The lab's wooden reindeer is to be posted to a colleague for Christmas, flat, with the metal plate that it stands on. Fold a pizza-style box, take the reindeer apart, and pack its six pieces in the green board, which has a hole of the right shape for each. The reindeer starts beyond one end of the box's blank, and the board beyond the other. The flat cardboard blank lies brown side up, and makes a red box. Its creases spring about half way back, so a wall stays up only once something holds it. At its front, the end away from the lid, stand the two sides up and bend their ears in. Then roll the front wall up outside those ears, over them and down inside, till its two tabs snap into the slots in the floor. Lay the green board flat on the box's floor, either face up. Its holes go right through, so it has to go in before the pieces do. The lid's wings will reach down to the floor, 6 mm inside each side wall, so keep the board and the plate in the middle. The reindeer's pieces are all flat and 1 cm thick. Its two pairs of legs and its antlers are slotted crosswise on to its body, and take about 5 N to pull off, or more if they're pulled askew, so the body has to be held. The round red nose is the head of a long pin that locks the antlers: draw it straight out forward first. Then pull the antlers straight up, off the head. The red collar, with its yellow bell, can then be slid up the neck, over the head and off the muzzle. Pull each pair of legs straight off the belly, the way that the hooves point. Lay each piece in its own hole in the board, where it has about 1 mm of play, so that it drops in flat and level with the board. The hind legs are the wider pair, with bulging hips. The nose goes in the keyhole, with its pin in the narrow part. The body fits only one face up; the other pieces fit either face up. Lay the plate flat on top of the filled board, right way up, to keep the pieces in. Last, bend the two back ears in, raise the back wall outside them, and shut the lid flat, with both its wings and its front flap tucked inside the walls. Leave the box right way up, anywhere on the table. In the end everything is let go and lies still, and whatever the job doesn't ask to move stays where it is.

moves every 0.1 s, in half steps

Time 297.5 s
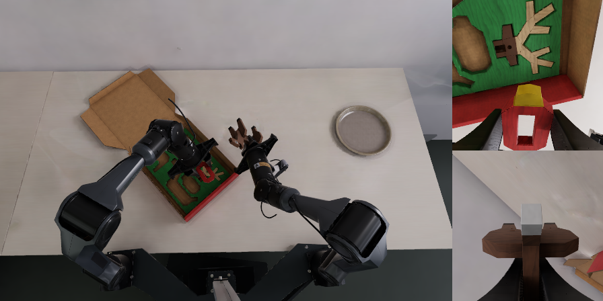C568 R523710347482548586435560453010 L487712321532594488579481559040

R423438500508464503491 L432558484480484523490
R423434496508462503491 L432568482478484522490
R432436496508464503491 L440566483480484521490
R430430492508462499491 L455566490485488516490
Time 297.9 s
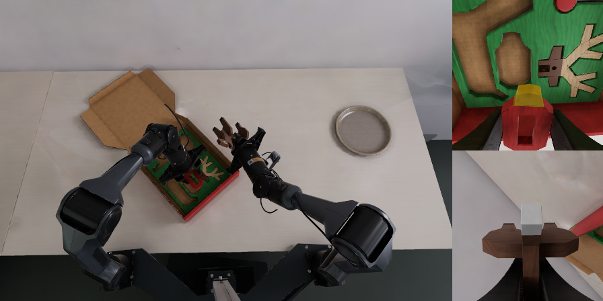C568 R512703346465547581445560441010 L478721317522595479575497566040

R429424487511458498491 L470566499492492509490
R443434488511466498491 L483552505497494506490
R446430482513464496491 L488556508
R445424478513460494491 L492562509
